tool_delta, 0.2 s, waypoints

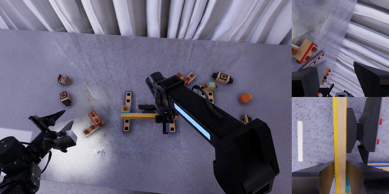R 51 651 213, -1 100 0, 3 0 100, 15. L -291 556 179, 32 36 88, -24 -87 44, 53. Camera 709, -2 91 42, 100 2 0

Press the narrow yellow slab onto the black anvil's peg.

R499499504500499500485 L499498500501498500501
